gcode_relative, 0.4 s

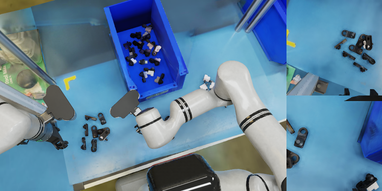R 277 -1 38, 21 -3 -98, 42 -90 11, 9. L 289 277 149, 0 0 -100, -95 -32 0, 44. Camera 134 53 908, 26 -8 -96, -30 -95 0

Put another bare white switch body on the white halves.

T1 G91 G1 X-6.1 Y-45.6 Z54.6 A0.1 B0.1 C12.3 S0.0
T2 G91 G1 X0.0 Y0.0 Z0.0 A0.0 B0.0 C0.0 S44.6
